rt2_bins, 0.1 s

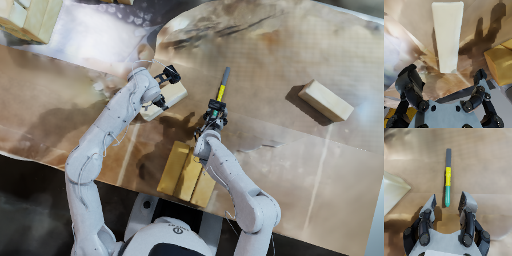R 603 -27 98, 77 0 -64, 0 -100 0, 56. L 573 233 188, 6 -4 -100, -63 -78 0, 120. Camera 412 31 1331, 6 2 -100, 28 -96 0

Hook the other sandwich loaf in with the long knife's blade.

0 130 128 117 129 130 127 139 128 128 128 128 128 128 0
